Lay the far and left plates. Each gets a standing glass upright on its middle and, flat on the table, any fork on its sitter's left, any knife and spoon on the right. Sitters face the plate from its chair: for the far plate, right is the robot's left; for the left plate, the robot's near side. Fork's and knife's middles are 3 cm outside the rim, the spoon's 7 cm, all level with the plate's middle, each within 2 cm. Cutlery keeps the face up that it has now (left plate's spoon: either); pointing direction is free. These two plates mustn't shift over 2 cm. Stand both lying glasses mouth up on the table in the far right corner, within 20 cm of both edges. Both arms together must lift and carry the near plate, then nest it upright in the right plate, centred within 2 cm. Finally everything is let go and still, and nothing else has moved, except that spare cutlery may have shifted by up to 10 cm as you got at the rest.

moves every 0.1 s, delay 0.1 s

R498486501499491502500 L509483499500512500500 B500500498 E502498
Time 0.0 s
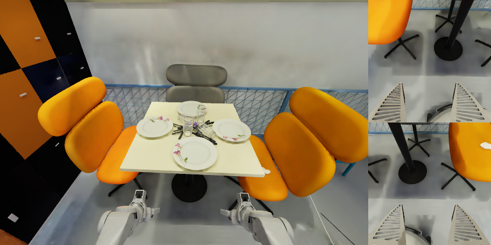C535 R566716343502587550600500496119e554609227 L450717346500588548600501498119e436609230 E500536

R496472502498481505500 L518465498501524500500
R499459504498473505500 L518452495502533501500
R501451506497468505500 L519446493501538502500
R502447508497467504500 L519444494501539502500
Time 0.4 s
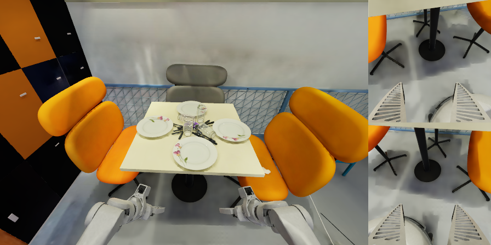C535 R562704343480587544596509526119e571609229 L461702344520586546592499462119e420604232 E500536

R505446512498467502500 L518444498502539501500
R503446514499468501500 L519446499503539501500
R504445519500469500500 L520446502503539501500
R501445521501470500500 L521447502503540500500
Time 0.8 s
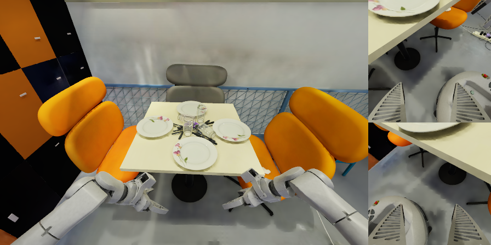C535 R558684344457587524573518566119e599599244 L472681340543586528557498418119e396588247 E500536

R501443526503471500500 L519446506503539500500
R499443528504472500500 L519448507503538500500
R497443531505473500500e512464552 L520448511504538499500
R493443532507474501500e506465549 L522449512504538498500e511469562
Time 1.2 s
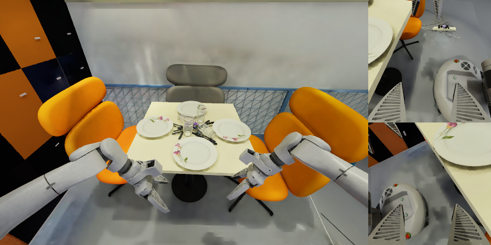C535 R555665348449586503538519591119e610586264 L483662336554584499503497400119e391571269 E500536

R494439536509475502500 L525449511503539498500e515449573
R490444533509476503500 L525447514504539498500
R492440540511478504500 L523442519505540498500e541408585
R491441542511480505500 L525439520505542498500e565398584
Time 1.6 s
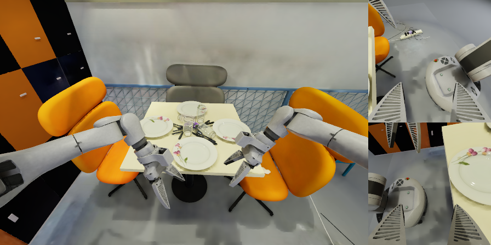C535 R550648355447584489501513599119e612570282 L494649331549582470453496412119e399555294 E500536

R490443541511482505500 L526437520505545498500e597390578
R490451535510487504500 L521442523506539499500e608399560
R491461528508490504500 L515449527507534499500e614414540
R494480514504495502500 L508461530508521500500e581442520
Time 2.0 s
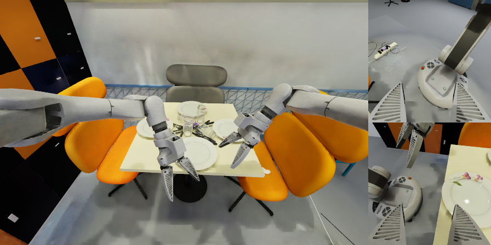C535 R547632366445582485479503598119e610553295 L502636328535578449420496440119e422530316 E500536

R497487510503498501500 L506474527509511500500e544467506
R498496503 L504487513505504500500
L501497502
hold
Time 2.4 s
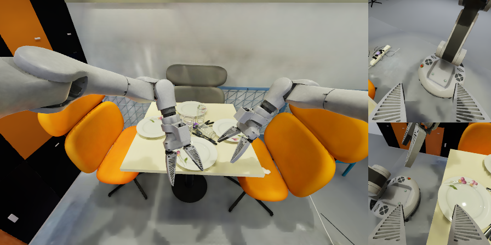C535 R547627369444582486475499597119e610548299 L505628335528582450413500451119e441517319 E500536

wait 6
B505500500
B510501499
B515501499
B519501499
B521502499
B522502499
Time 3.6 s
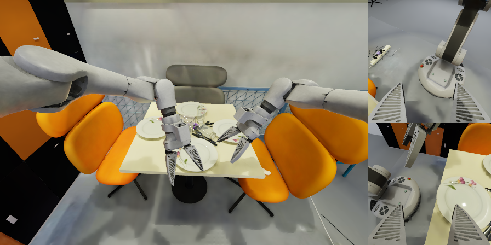C536 R548625368444582487476499597119e610546297 L507625335527582450412500452119e442514319 E500536

B522502499
B522503499
B522503499
B522503499
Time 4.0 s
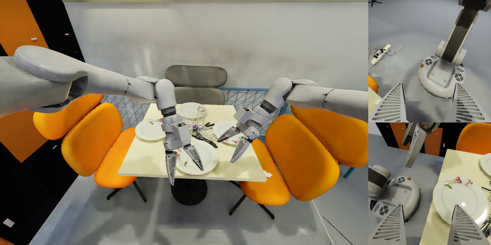C535 R541628371444582486475499597119e604549300 L499628337528582450412500452119e435517322 E500536

B522503499
B522503499
B522503499
B522503499
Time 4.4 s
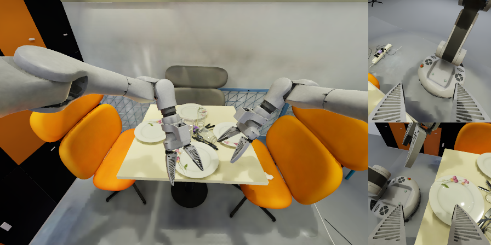C535 R545628369444582487476499597119e607549298 L503628336527582450412500452119e439517321 E500536

B522503499
B522503499
B522503499
B522503499
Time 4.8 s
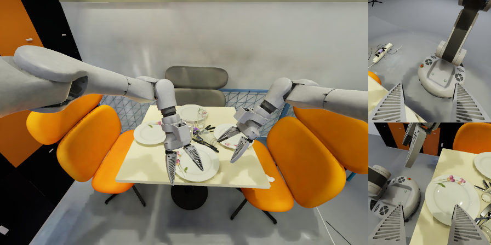C536 R547628369444582486476499597119e610549298 L506628335527582450412500452119e442517320 E500536

B522503498
B522503498
B522503499
B522503499
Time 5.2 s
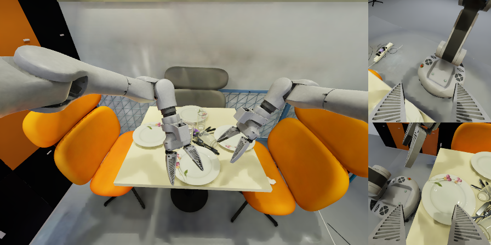C535 R548626370444582486476499597119e610547299 L506626336527582450412500452119e442515321 E500536

B523503499
B523503499
B523503499
B522503499
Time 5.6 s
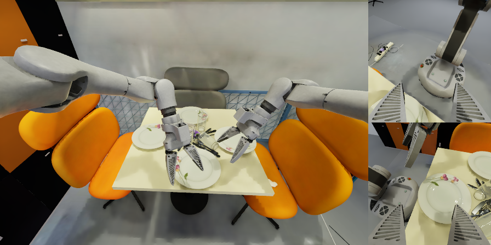C536 R543629369444582487476499597119e605550298 L501629335527582450412500453119e437518320 E500536

B522503499
B522503499
B522504499
B522504498
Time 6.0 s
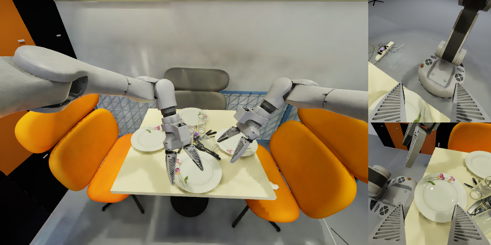C535 R543628373444582486475499597119e605550303 L501629339528582450412500452119e437518324 E500536

B522504499
B522503499
B522503499
B522503499
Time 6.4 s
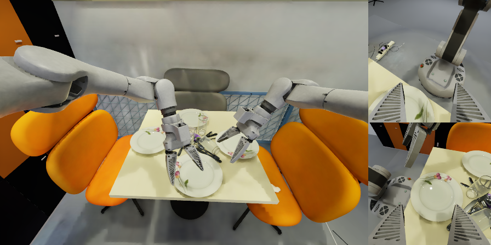C536 R543628369444582486475499597119e606549299 L502628335528582450412500452119e438517320 E500536

B522503498
B522503499
B522503499
B522503499
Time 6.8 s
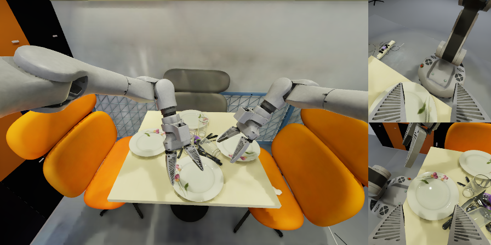C535 R543623367444582486476500597119e606544296 L502623333528582450412500452119e438512317 E500536

B522503499
B522503499
B522503499
B522503499
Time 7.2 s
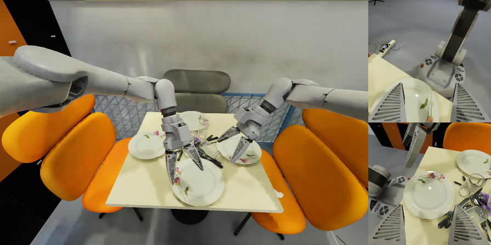C536 R547627372444582487476500597119e610549301 L506628338527582450412500452119e441517323 E500536

B522503498
B522503498
B522503499
B522503499
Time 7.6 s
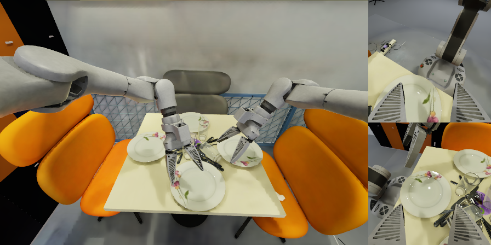C536 R546631368444582486475500597119e609553298 L505632335528582450412500452119e441521319 E500536

B522503499
B522503499
B522503499
B522503499
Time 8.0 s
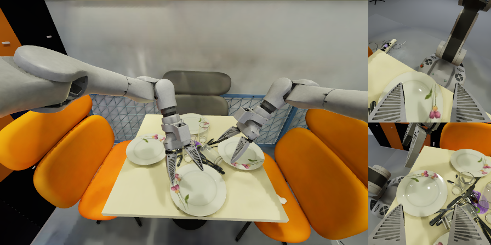C535 R547627371444582486475500597119e610549300 L505628337528582450412500452119e441517322 E500536

B522503499
B522503499
B522503499
B522503498
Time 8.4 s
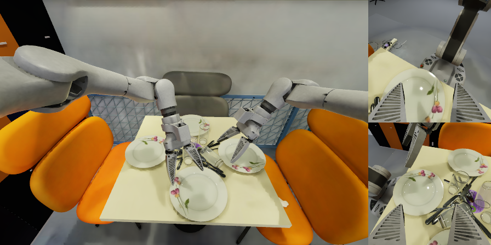C535 R547627366444582486475500597119e610548295 L506627332528582450412500452119e442516317 E500536

B522503499
B522503499
B522504499
B522504499
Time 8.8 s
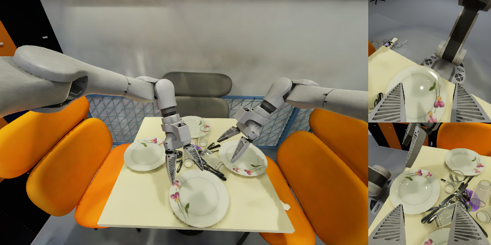C536 R546628369444582486476500597119e608549298 L504628335527582450412500452119e440517320 E500536

B522504499
B522503499
B522503499
B522503499
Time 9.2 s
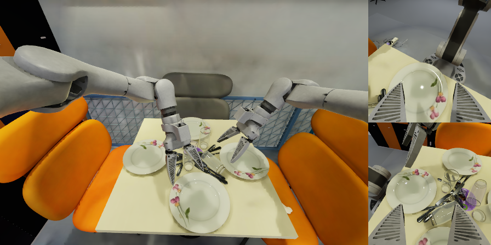C535 R547622373444582486475500597119e610544303 L506623339528582450412500452119e442512324 E500536

B522503499
B522503498
B522503498
B522503499
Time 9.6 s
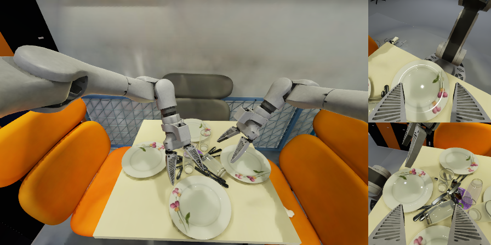C536 R545629368444582487476500597119e607550297 L503629334527582450412500453119e439518320 E500536

B522503499
B522503499
B523503499
B523503499
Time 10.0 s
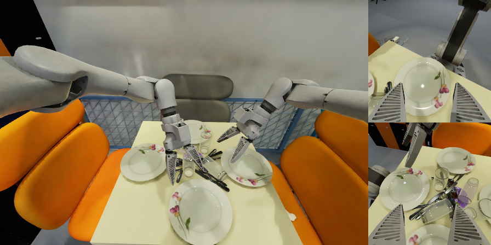C535 R548626373444582486475500597119e611547303 L507626339528582450412500452119e443515324 E500536

B522503499
B522503499
B522503499
B522503498
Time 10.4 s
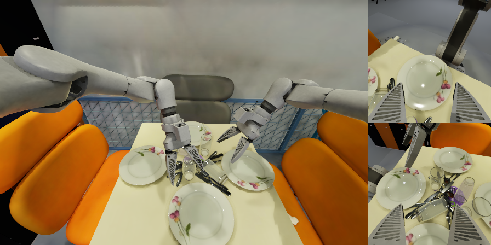C536 R548631370444582486476500597119e610552299 L506631337527582450412500452119e442520321 E500536

B522503499
B522503499
B522503499
B522503499
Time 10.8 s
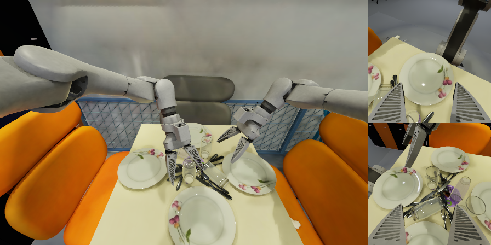C536 R546627370444582487476500597119e608548299 L504627336527582450412500452119e440516321 E500536

B522503498
B522503498
B522504499
B522504499
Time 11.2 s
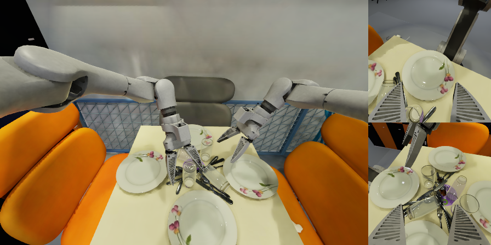C536 R546625368444582486476500597119e608547297 L505626334527582450412500452119e440515319 E500536

B522504499
B522503499
B522503499
B522503499
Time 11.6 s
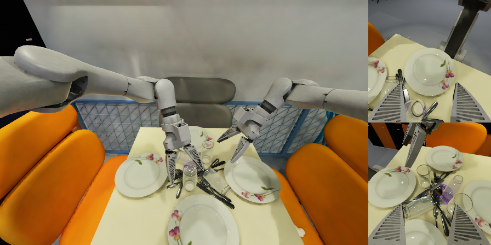C535 R547626367444582487476500597119e609547296 L505626334527582450412500452119e441515319 E500536

B522503499
B522503499
B522503499
B522503499
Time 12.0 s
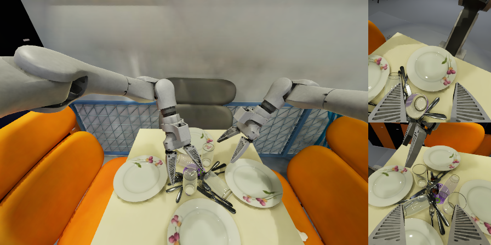C536 R544627367444582486476500597119e606548297 L502627334527582450412500452119e438516318 E500536

B522503498
B522503499
B522503499
B522503499
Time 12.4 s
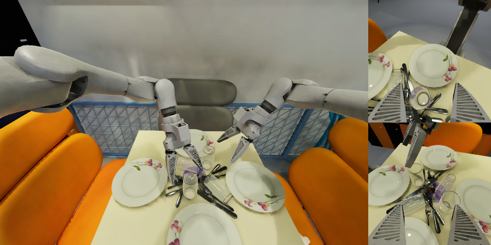C535 R546626370444582487476500597119e608548299 L505627336527582450412500453119e440516321 E500536

B522503499
B522503499
B522503499
B522503499
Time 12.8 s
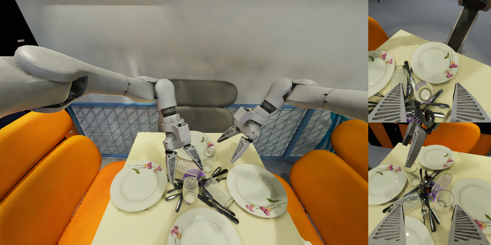C536 R542627368444582486475500597119e605548298 L501627334528582450413500451119e437516318 E500536

B522503498
B522503498
B522503499
B522504499
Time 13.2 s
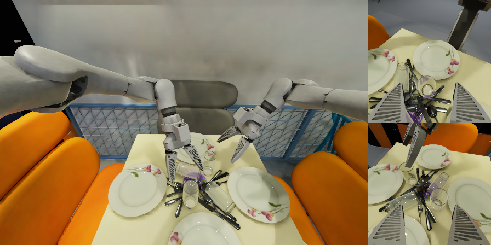C536 R544627371444582486476500597119e607548300 L503627337527582450412500452119e439516322 E500536

B522504499
B522504499
B522503499
B517503499
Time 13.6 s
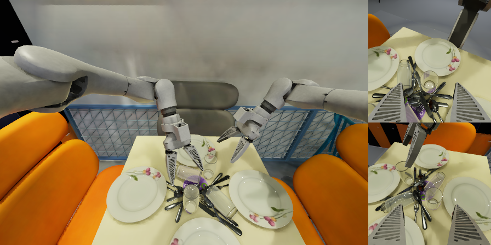C535 R547627371444582487477500597119e609549300 L505628338527582450412500453119e441517323 E500536

B512502499
B508502499
hold
hold
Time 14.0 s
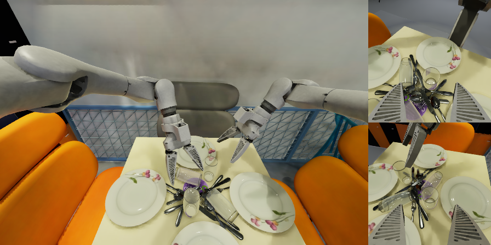C536 R549627373444582486476500597119e612548302 L508627339527582450412500452119e443516324 E500536

hold
hold
hold
R483517497501500499479 L503519487500500500480
R467534493501500499479 L507537473500499500480
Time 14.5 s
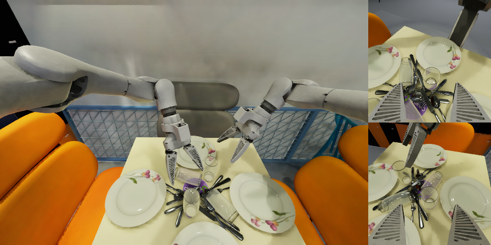C536 R548628373444582487476499597113e611549302 L508628339527582450412501452113e443517324 E500536

R465543488499499499492 L509543469499499500492
R469545489 L511541472
R479534492 L509531480
R487523494e495502503 L506520486e510505502
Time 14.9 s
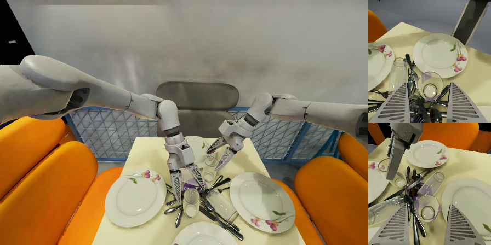C536 R535642370444582487475499597097e608554303 L512643328529582450413501451097e443521325 E500536

R495511498e499496502 L502510493e508501501
R497497505 L503500498
R499496504 L502498500
R499498502
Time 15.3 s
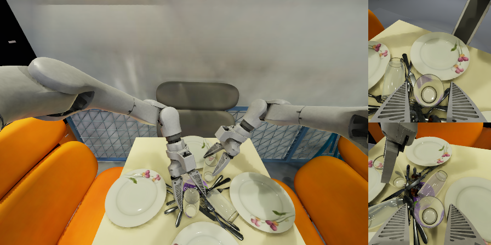C536 R533647369445582486475500597097e607555303 L512647326528582450413500451097e445522325 E500536

R499498502
R499498502
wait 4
R500500500500500500495 L500500500500500500495
R500500500500500500495 L500500500500500500495
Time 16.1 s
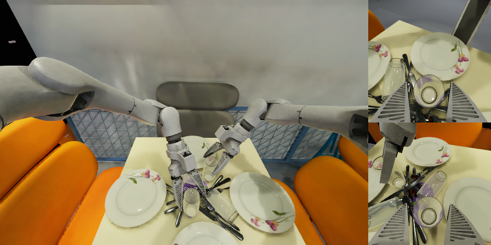C536 R533647369445582486476500597096e607554304 L513647326528582450413500451096e445522325 E500536

R500500500500500500490 L500500500500500500490
R500500500500500500490 L500500500500500500490
R500500500500500500490 L500500500500500500490
R500500500500500500490 L500500500500500500490
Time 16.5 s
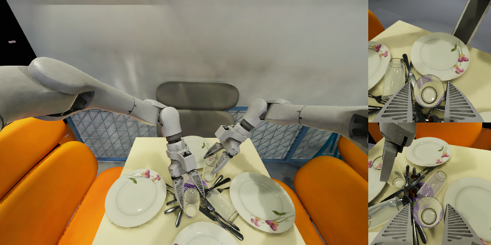C536 R533647369445582486476500597081e607554304 L513647326528582450413500451081e445522325 E500536

R500500500500500500490 L500500500500500500490
R500500500500500500490 L500500500500500500490
R500500500500500500495 L500500500500500500495
R500500500500500500495 L500500500500500500495
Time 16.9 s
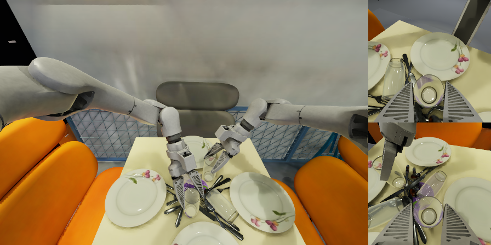C536 R533647369445582486476500597075e607554304 L513647326528582450413500451075e445522325 E500536

R500491500500500500495 L500491500500500500495
R500482500500500500505 L500482500500500500505
R502473501 L499473502
R502467501 L499468503
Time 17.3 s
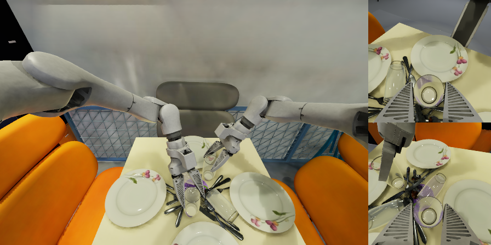C536 R532642369445582486475500597075e608552304 L513642325528582449412500452075e444519324 E500536

R501478502 L500480503
R501490502 L500493503
R501498500
R501498501
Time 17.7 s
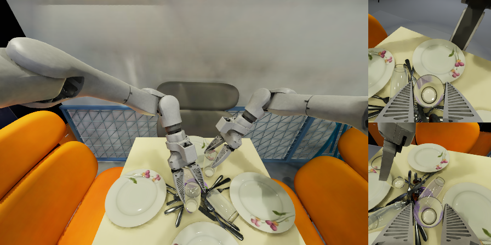C536 R533636369445582486475499597075e610549303 L513636326528582450412501452075e443514324 E500536

R501498501
R501498501
hold
hold
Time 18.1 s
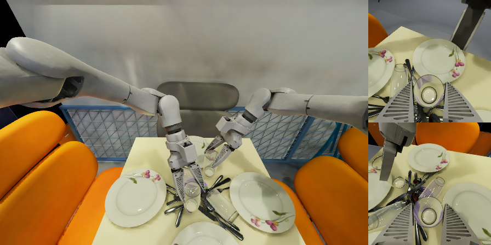C536 R533636369445582486475500597075e610549303 L513636326528582450412500452075e442513323 E500536

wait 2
R495500514500507500500 L481494505500494500500
R489500528500514500500 L463488510500487500500
R483500541501520500500 L447486518500480500500
R480500548501523500500 L441484521501477500500
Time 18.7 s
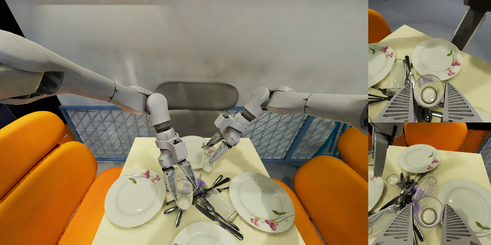C535 R530635375443582495490499599075e607549302 L502633326533582453419500442075e432510318 E500536

R479502548500523500500 L437487522501477500500
R479503547500523500500 L437490522501477499500
R479504546499523499500 L436500522501476500500
R479504546499524499500 L437507522501476500500
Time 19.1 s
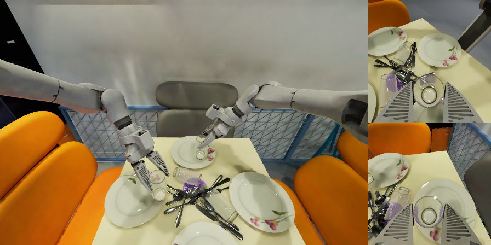C535 R523634396444582515525499597075e600550307 L477630334546582466442499419075e409506307 E500536

R480511539500520499500 L440515520501478500500e463516468
R484519530500515499500e465518508 L442521519501479500500e470521473
R489522516499509500500e474518503 L460527510500486500500
R495526503499504499500 L477530505500492500500
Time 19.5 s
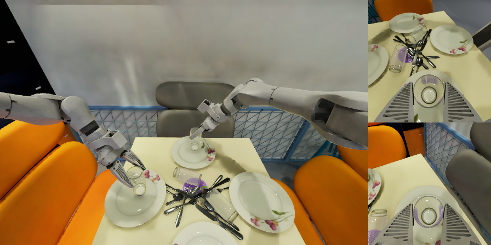C535 R516637413450581530549499587075e589553311 L455636342554582482468500405075e396511296 E500536

R498520500 L491524500
R498514500 L496518498
R498509500 L499510499
R499505500 L499504499
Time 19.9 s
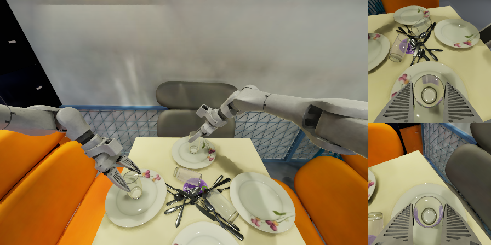C536 R516643416451582530552499586075e586557314 L451644345555582485473500404075e396515299 E500536

R500503500
R501503501
R501503501
R500503500
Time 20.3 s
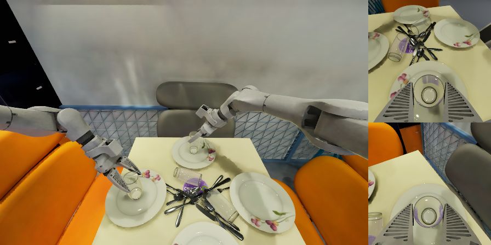C536 R516643416451582530552499586075e585557314 L451644345555582484473500404075e396516299 E500536

R500502499
hold
hold
hold
